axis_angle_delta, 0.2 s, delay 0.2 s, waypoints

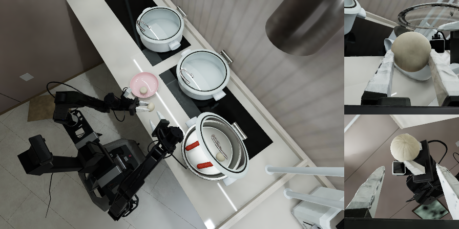R 446 -94 218, 20 93 -31, -68 -9 -72, 72. L 457 -21 201, 73 -67 12, -62 -57 55, 43. Camera 371 -336 1009, 19 24 -95, 79 -61 0

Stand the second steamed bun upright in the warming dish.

right position: 0.0 1.9 -0.4; rotation: 0.78 0.48 0.40 3.0; gripper: 7.2
left position: 0.0 0.0 -0.1; rotation: 0.32 -0.32 0.89 0.1; gripper: 3.5
